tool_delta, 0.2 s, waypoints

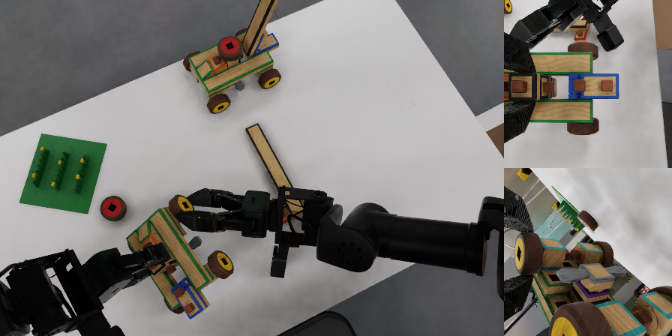R -132 891 214, -99 5 10, -11 -73 -68, 51. L -163 871 112, 47 83 30, -70 55 -46, 31. Camera 1004, 0 95 31, 100 0 0

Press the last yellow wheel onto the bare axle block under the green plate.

R491504491506499494459 L503494500501501501469
